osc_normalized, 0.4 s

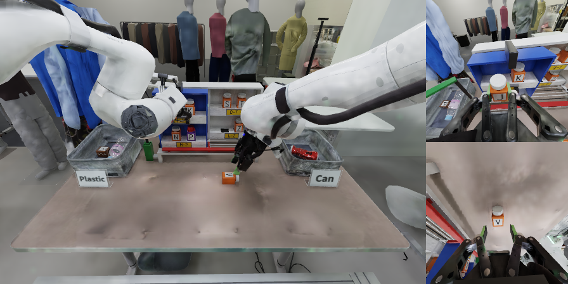R 491 -92 79, -1 35 -94, -100 -2 0, 63. L 600 158 269, 94 2 -34, 2 -100 -1, 39. Camera -58 15 561, 83 -3 -55, -2 -100 2

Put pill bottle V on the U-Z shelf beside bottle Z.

[0.000, 0.000, 0.000, 0.000, 0.000, 0.000, -0.45, 0.070, 0.010, -0.016, 0.000, 0.000, 0.000, 1.00]
